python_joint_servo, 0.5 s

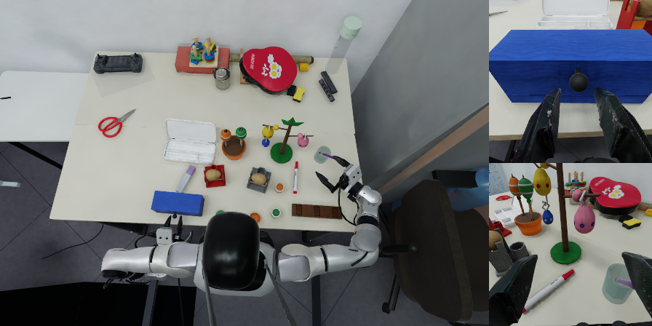R joints -35 -86 65 27 99 -31 61, 324 -279 151, 69 71 -17, 72 -70 -1, 82. L joints 10 83 -85 -12 -8 -70 77, 130 239 46, 97 -4 -26, -4 -100 0, 32. Camera -5 -18 1004, 35 2 -94, 6 -100 0
right.servo_j([-0.613, -1.502, 1.131, 0.476, 1.720, -0.540, 1.073])
right.gripper.move(0.082)
left.servo_j([0.171, 1.452, -1.483, -0.204, -0.146, -1.215, 1.352])
left.gripper.move(0.032)

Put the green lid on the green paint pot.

right.gripper.move(0.083)
left.servo_j([0.263, 1.575, -1.484, -0.334, -0.073, -1.209, 1.406])
